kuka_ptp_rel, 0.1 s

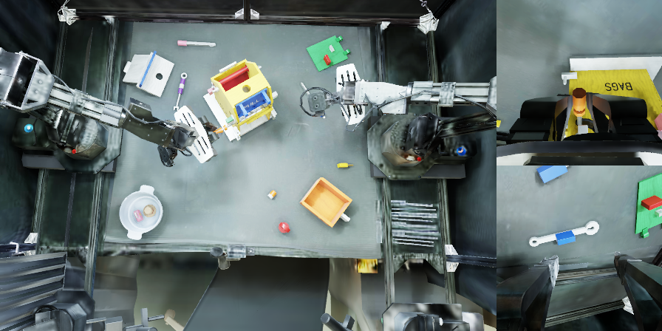R joints -14 -22 51 -24 62 -15, 127 -289 115, 35 -8 -93, 91 24 32, 50. L joints -10 -2 34 33 39 115, 8 76 115, 27 -40 -87, 85 52 2, 14. Camera -267 -11 1064, 19 0 -98, 2 -100 1

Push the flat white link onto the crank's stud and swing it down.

R: PTP_REL {A1 -2.51, A2 0.67, A3 -0.01, A4 1.71, A5 -0.55, A6 4.66}
R: GRIP(28.0)
L: GRIP(0.0)
